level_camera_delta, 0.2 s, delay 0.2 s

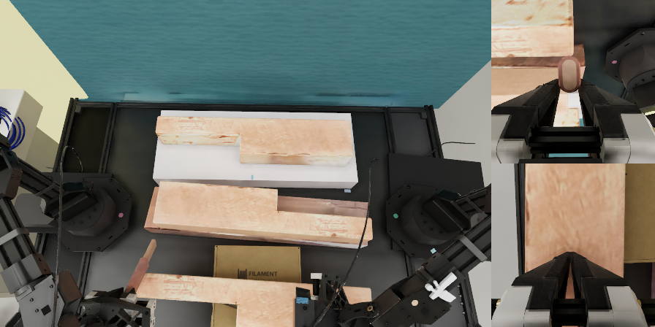R 115 756 -48, -50 87 3, 6 0 100, 0. L -236 690 -14, 0 93 36, -100 -2 6, 18. Camera 915, 0 94 35, 100 0 0

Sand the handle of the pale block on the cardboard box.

R506514503502501496500 L524497499492499500482
